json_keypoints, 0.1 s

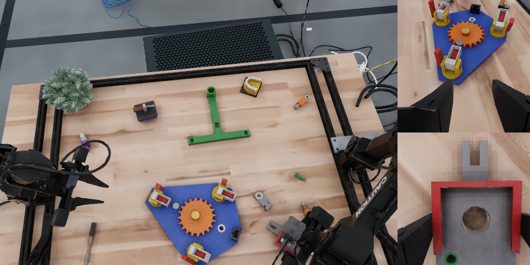R -201 -237 28, 19 19 -96, 75 -66 2, 74. L -56 238 162, -20 -78 -59, -97 24 1, 33. Camera -247 8 884, 41 -3 -91, -10 -99 -2
{"right": {"points": [-223.6, -260.1, 143.8, -236.0, -206.2, 27.4, -165.9, -268.7, 28.9]}, "left": {"points": [-32.4, 331.2, 232.8, -81.6, 244.0, 161.6, -30.6, 231.3, 161.4]}}

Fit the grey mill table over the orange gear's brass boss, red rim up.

{"right": {"points": [-216.8, -237.0, 171.5, -227.0, -188.9, 54.5, -163.8, -242.5, 56.3]}, "left": {"points": [-32.4, 331.1, 232.8, -81.7, 244.2, 161.3, -30.5, 231.4, 161.1]}}
